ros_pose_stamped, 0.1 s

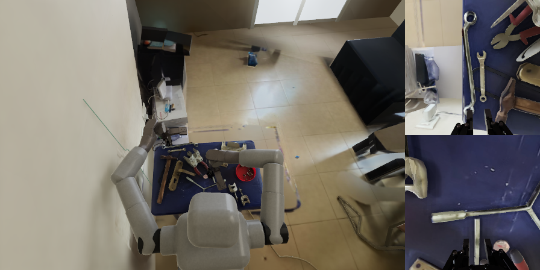R 385 -57 35, -4 -1 -100, -23 97 0, 23. L 604 207 126, 15 -16 -97, -99 -7 -14, 18. Camera -83 26 1348, 51 -2 -86, -6 -100 -2
right_pose: {position: {x: 0.3852, y: -0.0565, z: 0.0352}, orientation: {x: 0.113, y: -0.993, z: 0.004, w: 0.022}}
right_gripper: {position: 0.0234}
left_pose: {position: {x: 0.6038, y: 0.2072, z: 0.1263}, orientation: {x: 0.721, y: -0.683, z: 0.113, w: 0.006}}
left_gripper: {position: 0.0177}

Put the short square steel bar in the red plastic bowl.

right_pose: {position: {x: 0.3833, y: -0.0570, z: 0.0157}, orientation: {x: 0.113, y: -0.993, z: 0.007, w: 0.024}}
right_gripper: {position: 0.0236}
left_pose: {position: {x: 0.6037, y: 0.2074, z: 0.1263}, orientation: {x: 0.721, y: -0.684, z: 0.112, w: 0.006}}
left_gripper: {position: 0.0173}
